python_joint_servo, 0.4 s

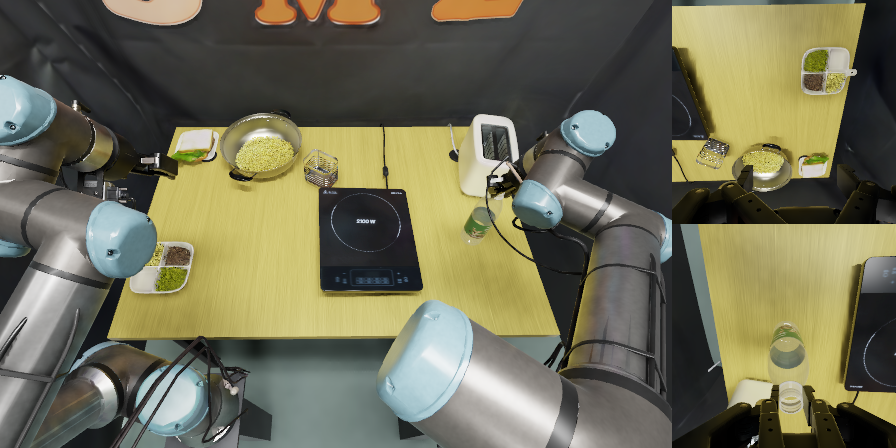R joints 54 -109 122 -119 -78 -35, 441 -398 270, 34 1 -94, 0 100 0, 28. L joints 71 -127 113 -102 -82 -16, 368 362 426, 47 0 -88, 2 100 1, 88. Camera -91 11 956, 54 -1 -84, -1 -100 1
right.servo_j([0.935, -1.908, 2.136, -2.081, -1.368, -0.607])
right.gripper.move(0.028)
left.servo_j([1.242, -2.217, 1.967, -1.787, -1.426, -0.271])
left.gripper.move(0.088)

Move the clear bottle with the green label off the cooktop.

right.servo_j([0.905, -1.872, 2.219, -2.197, -1.358, -0.637])
right.gripper.move(0.027)
